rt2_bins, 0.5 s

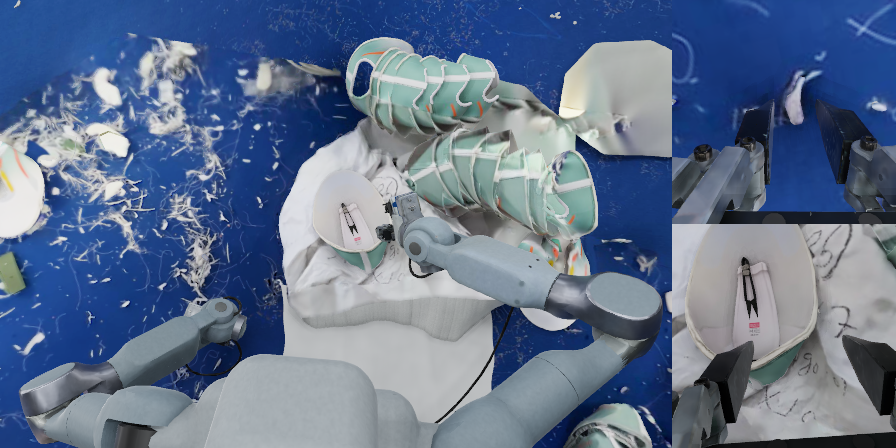R 491 -146 262, 39 16 -91, 37 -93 -1, 60. L 226 263 17, 2 8 -100, 97 -24 0, 27. Camera 73 -33 1529, 31 2 -95, 8 -100 1

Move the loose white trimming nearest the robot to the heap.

0 128 128 128 128 128 128 103 128 129 127 128 127 128 189
